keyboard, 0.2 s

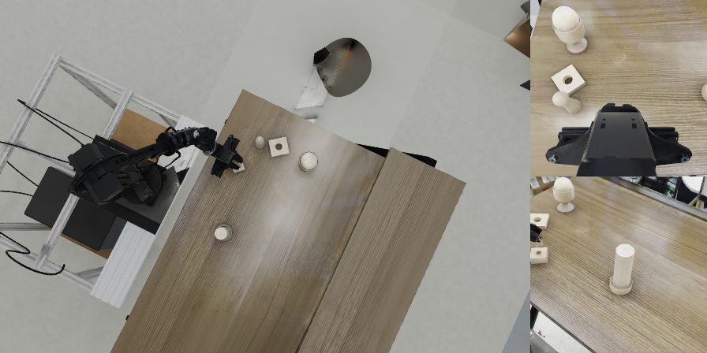R -71 1305 156, 58 76 -28, -45 1 -89, 8. Camera 1374, 0 100 9, 100 0 0

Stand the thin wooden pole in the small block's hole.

> a2 f3 w1 x8
